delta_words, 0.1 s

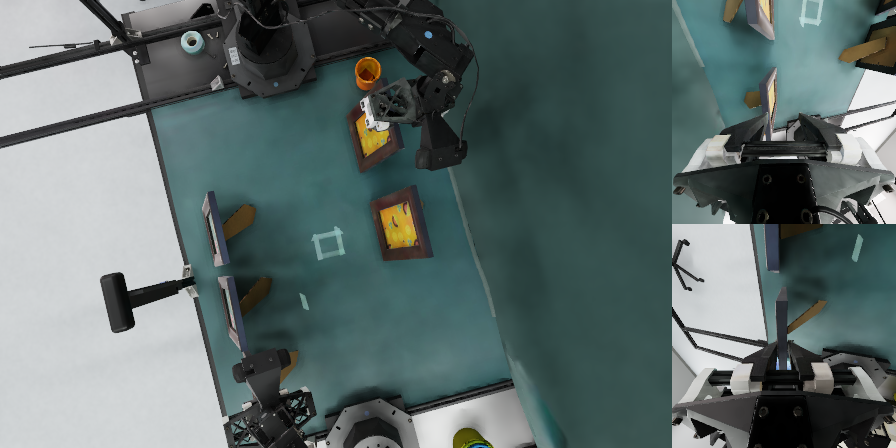R -135 756 -306, -32 94 -10, 91 34 22, 13. L 95 712 218, -31 95 -7, -92 -32 -25, 51. Camera 940, 0 100 4, 100 0 0

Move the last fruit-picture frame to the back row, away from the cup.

R right 62 up 16 away 30 tipaway 1 cw 1 tipleft 1 close 13 L left 52 down 3 near 39 cw 1 tipright 1 open 1
